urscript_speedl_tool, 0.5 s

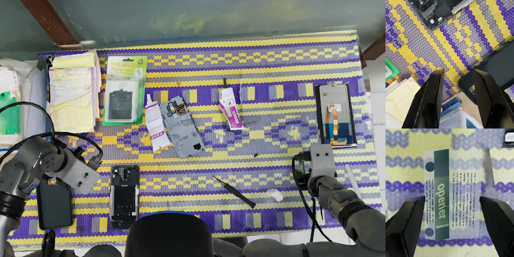R 292 925 89, -2 92 40, 100 0 6, 53. L -259 818 83, 11 99 -8, -55 0 -83, 28. Camera 937, 0 98 21, 100 0 0

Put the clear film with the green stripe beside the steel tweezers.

speedl(in_tool([0.019, 0.003, -0.058, -0.02, -0.01, 0.00]), a=5) # right
rq_move(103) # right
speedl(in_tool([0.000, 0.000, 0.000, 0.00, 0.00, 0.00]), a=5) # left
rq_move(163) # left
